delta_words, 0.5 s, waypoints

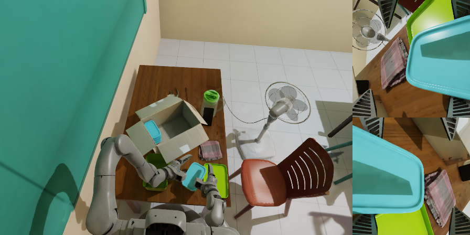R 205 1338 485, 0 69 72, 36 -67 65, 119. L 93 1334 545, 62 61 49, -20 73 -65, 119. Camera 1420, 1 82 57, 100 -1 0

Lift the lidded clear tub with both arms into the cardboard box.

R left 7 up 10 away 4 tipaway 0 open 1 L right 4 up 7 near 6 tipaway 0 open 1
